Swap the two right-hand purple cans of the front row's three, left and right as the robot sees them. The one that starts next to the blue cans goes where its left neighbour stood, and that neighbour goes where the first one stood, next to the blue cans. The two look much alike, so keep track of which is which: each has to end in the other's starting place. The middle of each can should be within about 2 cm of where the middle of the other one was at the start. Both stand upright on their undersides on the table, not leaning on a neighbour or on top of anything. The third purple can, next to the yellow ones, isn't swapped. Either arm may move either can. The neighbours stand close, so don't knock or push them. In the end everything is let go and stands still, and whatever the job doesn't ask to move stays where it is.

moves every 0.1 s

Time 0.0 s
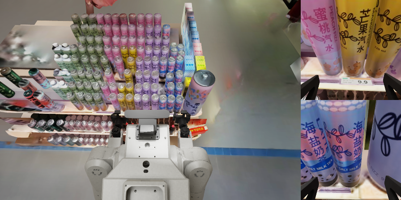C560 R558797395500532595600503499089e550790236 L436799396500534594600500499089e438790237

R497487499497495498500 L500493499498505502500
R491472499494491496500 L500485499495509503500
R486455501494487494500 L497475499494513506500
R481447504493484494500 L497469501494515507500
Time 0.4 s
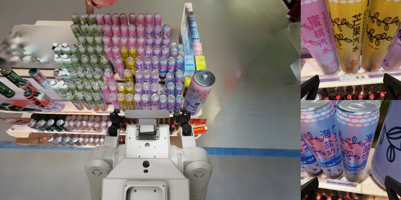C560 R556791393492542590600499509089e557791238 L436796395510541591599502488089e430790238

R476448506492483493500 L499467502493516507500
R473451508493483492500 L499468502493516507500
R482467508498490496500 L499479503497509505500
R477470506493487493500e661442579 L499480503497510505500
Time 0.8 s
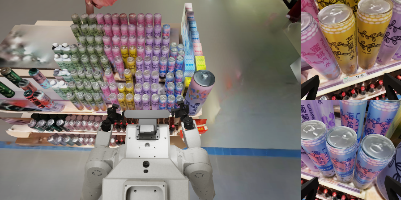C560 R548775395480549585597496526089e579791253 L436784395525550583594508467089e407788248

R465464507488481490500e680415616 L502478501493513505500e446487529
R453454511484476488500e684390653 L503472502492517507500e431480540
R445448514481473484500e680364683 L499463505493518509500e387448553
R442450513477471481500e667346697 L502465505492518508500e380431557
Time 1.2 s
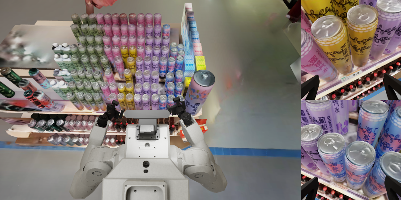C560 R538768399469549581593498536089e598787266 L437778396535557575588508453089e391783257

R443454513475470478500e652329706 L504468503490520509500e376415563
R450460512473471475500e637319703 L504469502489520509500e377403566
R450465513470470472500e624302708 L504465505488522511500e379391576
R450469515468469469500e610285714 L504462507487524512500e383380584
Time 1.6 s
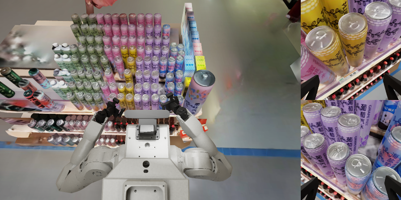C560 R524759401457549576587499550089e608781285 L440773396542561568581508442089e373773266

R456473517467469466500e599275711 L503463507486524512500e393377585
R454479521465468464500e585259715 L503461509485525513500e402371590
R454483525464467461500e571243718 L501460512484526514500e412368594
R457488528463467459500e560232715 L499460512485525514500e423370591
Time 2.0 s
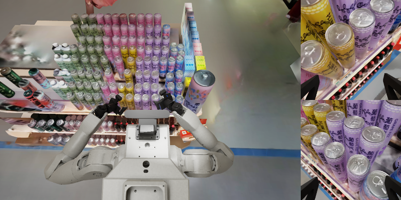C560 R511755402447550568579500561089e613775301 L445768397550566557571507430089e359760279

R460496532463467456500e547221713 L497459515485524515500e435376589
R464503536463467454500e536216707 L493461516485523515500e446381584
R470509539463468453500e527216700 L492464516485521514500e454387578
R477514542464469452500e520217691 L489465516486520514500e460390573
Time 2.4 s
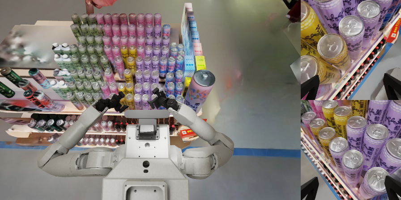C560 R499753402439554559570501571089e614769316 L450764398554570547561506421089e352748292

R486516544465472451500e516220680 L486467515487518514500e465395566
R497517545467475452500e516225667 L484468517487517514500e470399564
R508517545469479452500e515230653 L483468519487517514500e474403562
R518517546471482453500e515237640 L483470519487516513500e478408559
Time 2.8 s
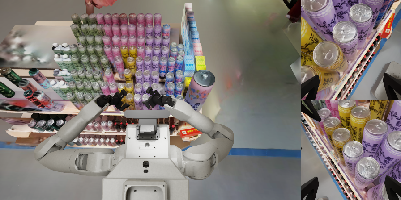C560 R489753401435559548561502579089e614761329 L453762399555574539553505415089e349741301

R527516548473486454500e515245628 L483471519487515513500e481412557
R535516550475489456500e515253615 L482472520488515513500e484416555
R542514551477492457500e515263604 L482472521488515513500e487420554
R549513552479495459500e515273592 L481474520489513512500e488425547
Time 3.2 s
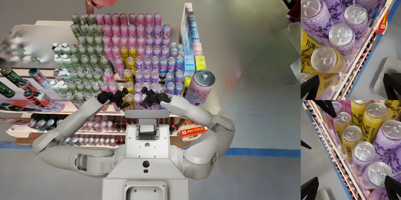C560 R483754400434564540553503584089e615752339 L454761400555576533547503412089e348735307

R554511553480497461500e514283582 L479475519490511511500e489429541
R558509554482499463500e514295572 L479477517491509510500e489433535
R560507554484501465500e513306562 L478478516493507509500e490438530
R562505554486503467500e513319553 L478480514494506508500e490442524
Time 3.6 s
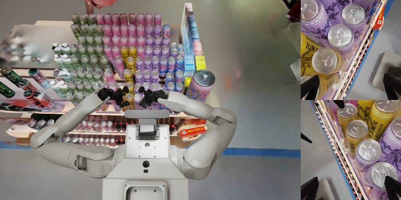C560 R481757400438573531547503588089e615738349 L454759402554580526542501409089e347728313

R563502553487505470500e512331545 L479481513495504507500e491447520
R562500551489506472500e511345537 L480483512496503506500e492452516
R561498550491507475500e511358530 L482485511497502505500e493458512
R558495547492507478500e510372524 L483486510498501504500e494464509
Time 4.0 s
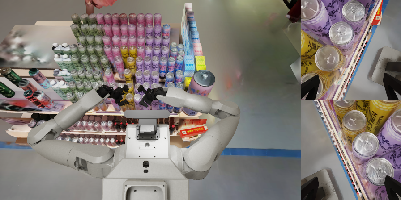C560 R483759402445580526545503589089e616724355 L453758403552582522539499408089e346721316

R555493544493507480500e509386519 L486487510498502504500e496469510
R550492540495507483500e508401514 L489488509499501503500e497476508
R544490537496507486500e507415510 L492489509e498483506
R538490532497507489500e506430506 L494491507e499490503
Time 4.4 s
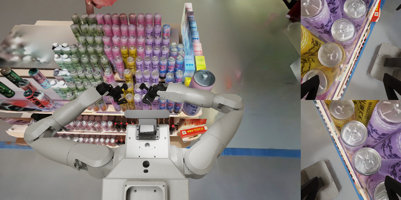C560 R490760407454586523547502588089e617709359 L450755404551584519537498407089e345715319

R531489526499506492500e505445503 L496493506
R522489521500504495500e504460501 L497499502
R513490514501503497500e502476500 L498503500
R504492508 L498502500
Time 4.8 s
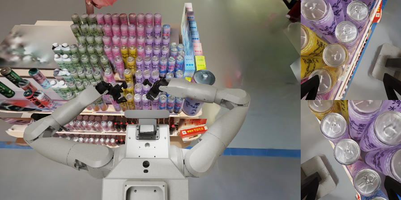C560 R497757413460588525552499585089e619697359 L450754405551584520538499407089e345714319

L498501501
R500503498
R499502498
R499501498
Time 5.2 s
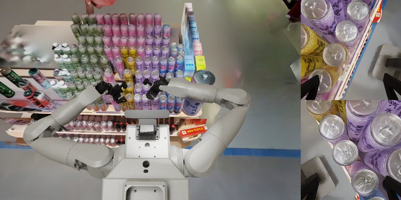C560 R497757414460588525552499585089e619697359 L450754405550584520538499407089e345714319

hold
hold
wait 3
R494510499500500500488
R489520499500500500488
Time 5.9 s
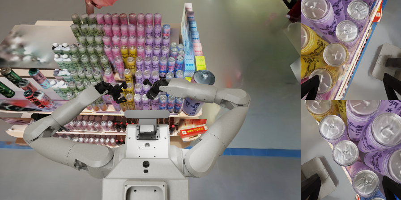C560 R496758413460588525553499585080e618698360 L450754405550584520538499407089e345714319

R487528498499500500495
R485529497
R487525501
R490521505e489521505
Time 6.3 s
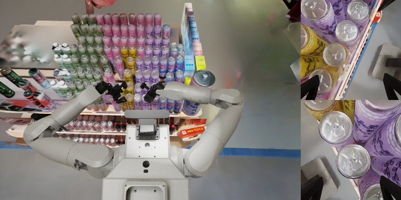C560 R491769413460588524552500585076e614703363 L450754405550584520538499407089e345714319

R493515506e492519503
R496513503
R499508501
R499501502
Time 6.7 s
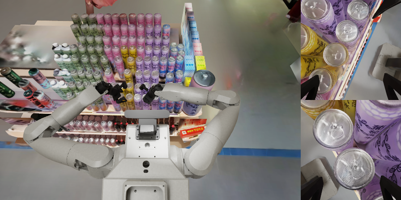C560 R490773413460588524552501585076e612708363 L450754405550584520538499407089e345714319

hold
R500499502
hold
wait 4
R497505504
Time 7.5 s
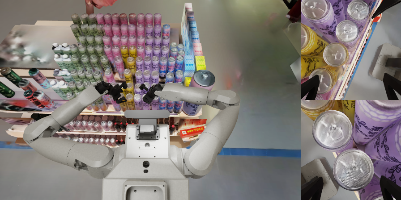C560 R489773414460588524552500585076e612708364 L450754405550584520538499407089e345714319

R494509507
R492514506
R491517502
R493517500
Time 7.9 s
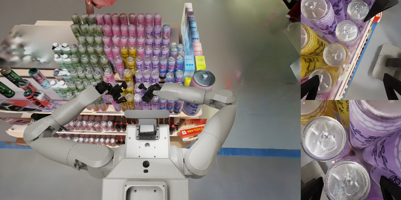C560 R487777417460588525553499585076e609710365 L450754405550584520538499407089e345714319

R494514500e494514501
R495509500e496512500
R497507498
R499505497499499500460
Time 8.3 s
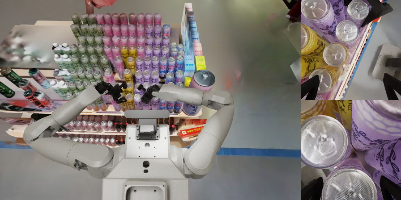C560 R485780417460588525552500585069e607713366 L450754405550584520538499407089e345714319

R500502499500499500460
R500501500500500500460
R501501500500500500460
R501501499500500500460
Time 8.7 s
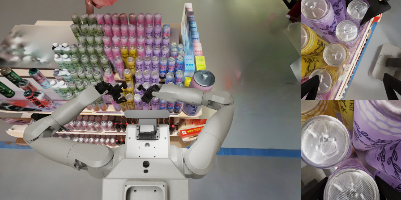C560 R485781417459588524552500585061e607713366 L450754405550584520538499407089e345714319

R501501500500500499460
R501497499
R500492500
R501485501
R501480501
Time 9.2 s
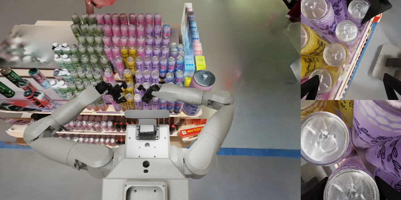C560 R486780416462590523552500585061e607713366 L450754405550584520538499407089e345714319

R498481502
R494482504502500503490
R494483506503500503490
R494484506503500503490
R494484506503500503490
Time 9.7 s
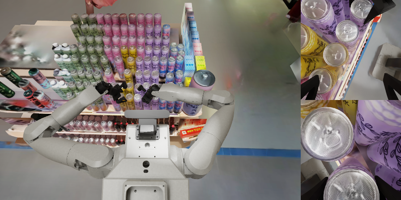C560 R486780415463590522552501586061e607712366 L450754405550584520538499407089e345714319

R493484506503500503490
R495487505502500502490
R498493503
hold
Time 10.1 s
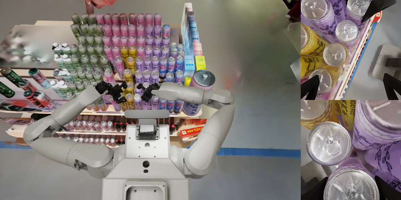C560 R485776417461589524552500586061e607711366 L450754405550584520538499407089e345714319

hold
hold
R501501493
R503501488
R502501477
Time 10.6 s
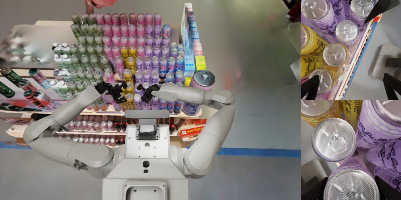C560 R485776414461589524551499586061e608711365 L450754405550584520538499407089e345714319

R501501472
R503500463 L513500501500499501487
R507500457 L526500503500497501487e507488524
R524500462 L545496505499496501494
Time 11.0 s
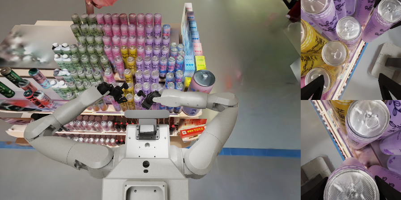C560 R487775399460589523551500586061e614712361 L451758405548586520542498409076e346713321

R540502471 L561490509501495500500e521462556
R553503487 L573491513501493502500e531457569
R558502497e545502455 L587494513500491503500e542460581
R557500500e542502453 L597498513499490504500e554465591
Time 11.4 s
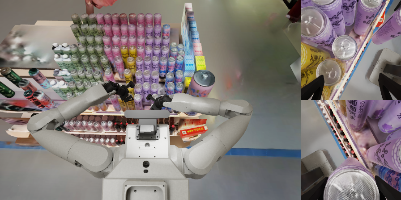C560 R505775393460589524551499586061e629711347 L464757408548585523546498411076e350708332

R556502497 L604500514499490505500e565473596
R558505494 L605506514499490506500e573480595
R559504495e535496447 L603513515499489507500e580487591
R550500499e527498454 L593524514498489507500e578495581
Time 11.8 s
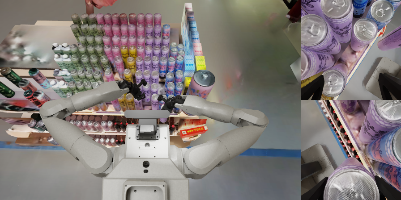C560 R525775391460589523550500586061e641710330 L485757412545585527553498415076e363705350

R541500500e521499462 L586533513497490506500e577502572
R522504497 L572537511498493505500e567507558
R505504495 L558538510498495504500e556511544
R495501496 L542532507499497503500e542510531
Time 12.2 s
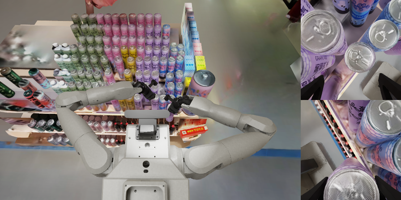C560 R535776392462589525553499585061e646709321 L502766417539587529560500420076e378707364

R496500497 L528523503e527509518
R498501498 L513512497
L502502499
L498499501
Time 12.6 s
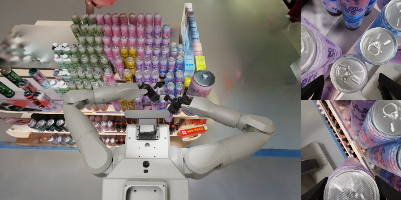C560 R534776391461589524552500585061e646710321 L508771416538588528559499419076e385709368

hold
hold
hold
L498507500
L496514501
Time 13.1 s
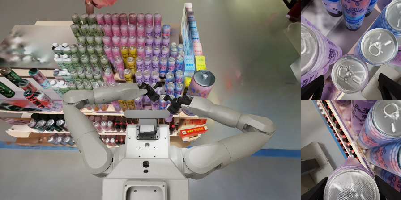C560 R534776391461589524552500585061e646710321 L508771416539588528559500419076e384709368

L499518504
L503522503
L506518503
L506514503
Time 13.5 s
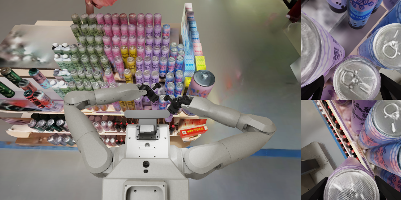C560 R534776391461589524552500585061e646710321 L507778418538588528560499420076e385712368

L506509501e506511501
L503506501e504510500
L501505500500500500460
L500503500500500501460
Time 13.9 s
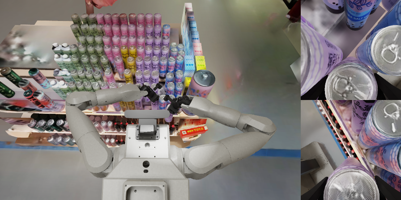C560 R534776391461589524552500585061e646710321 L508780418539588528560498420061e386714368

L500502501500500501460
L500501502500500501460
L499501502500500500460
L499497501
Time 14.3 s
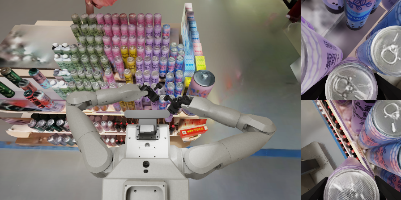C560 R534776391461589524552500585061e646710321 L509780418539588527560499420061e386714368

L499492501
L500485501
L501481499
L502482501
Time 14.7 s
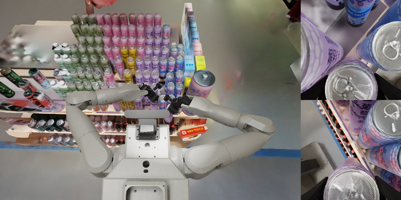C560 R534776391461589524552500585061e646710321 L507780418537589526560499420061e386714368

L506483502
L507484503502501498490
L507484503502500498490
L507484503502500498490
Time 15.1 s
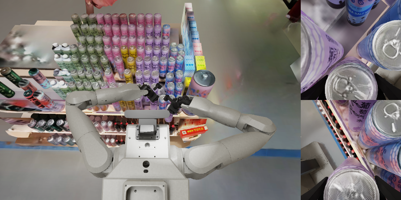C560 R534776391461589524552500585061e646710321 L507779418536590526560499420061e386713368

L507485503502501497490
L506487502502501497490
L503492502
L500498501
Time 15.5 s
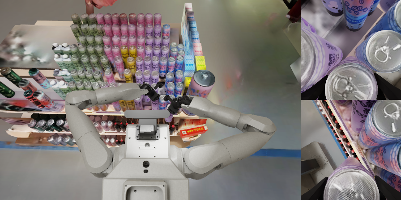C560 R534776391461589524552500585061e646710321 L509776418538588527559499419061e386712368

hold
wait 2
L489499496500505500490
L478499490500510500490
L465500491500513501490
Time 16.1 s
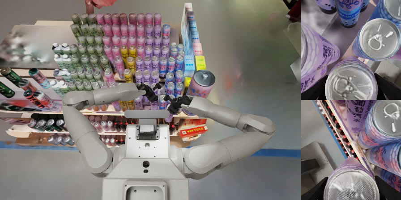C560 R534776391461589524552500585061e646710321 L505776414542588522549498413061e382710366

L461502497500512501490
L468500503501509501490
L477498505502507500490
L483498505501506499490e488503489
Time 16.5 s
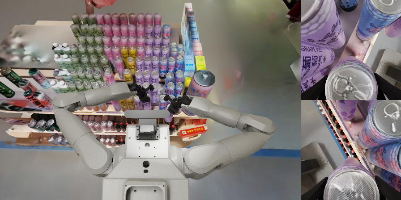C560 R534776391461589524552500585061e646710321 L492776415543589517537500407061e373706360

L487499503500506499490e491508490
L491504501
L493511498
L497512497
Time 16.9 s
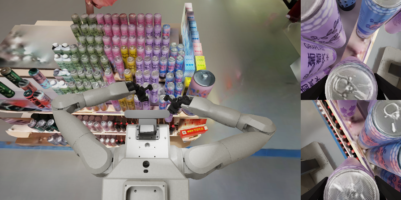C560 R534776391461589524552500585061e646710321 L490776416544588515532500405061e371708358

L498510498e499514496
L499509500e499515496
L499512499
L499512497
